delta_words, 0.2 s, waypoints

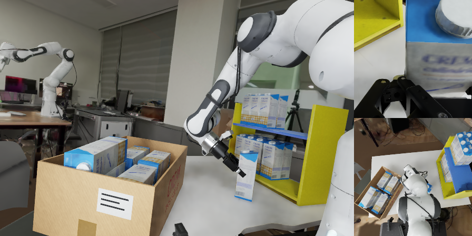R 328 257 796, 78 53 -34, -39 -2 -92, 67. Camera 359, 1 7 100, 99 -12 0

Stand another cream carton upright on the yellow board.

R left 1 up 43 away 3 tipaway 1 ccw 1 close 39
